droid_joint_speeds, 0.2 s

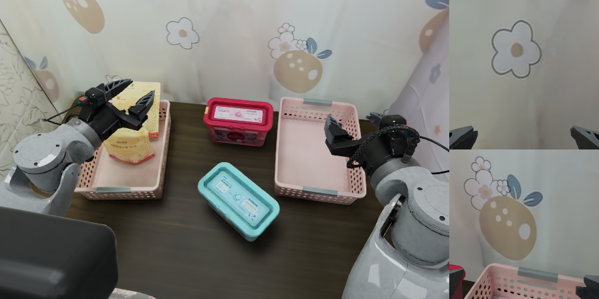R joints -95 -80 123 -128 2 48 47, 457 -302 249, 93 27 -26, 27 -96 -2, 79. L joints 100 -72 -91 -125 -13 26 -12, 494 164 222, 94 -32 -11, -33 -94 -7, 62. Camera 47 -128 703, 54 11 -83, 18 -98 -2

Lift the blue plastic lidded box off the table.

[0.00, 0.00, 0.00, 0.00, 0.00, 0.00, 0.00, 0.00, 0.54, 0.12, 0.02, -0.09, 0.14, -0.66, -0.14, 0.27]
